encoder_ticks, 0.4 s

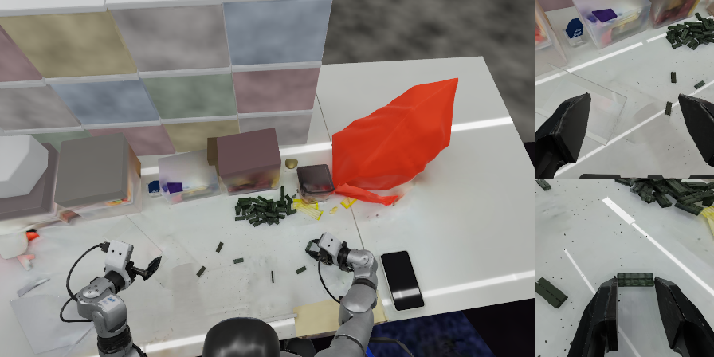R joints -48 -33 69 84 67 -33 64, 332 -171 10, 43 72 -54, 85 -52 -2, 31. L joints -19 52 32 -22 4 79 -74, 291 280 177, 71 -33 -62, -36 -93 8, 80. Camera 57 -29 1046, 45 -2 -90, -5 -100 -1
1500,1677,2838,3005,2806,1667,2776,31,1834,2637,2412,1794,2099,2945,1210,80

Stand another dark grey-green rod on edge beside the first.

1465,1367,2929,2414,2743,1883,2485,16,1834,2637,2412,1794,2099,2945,1210,80
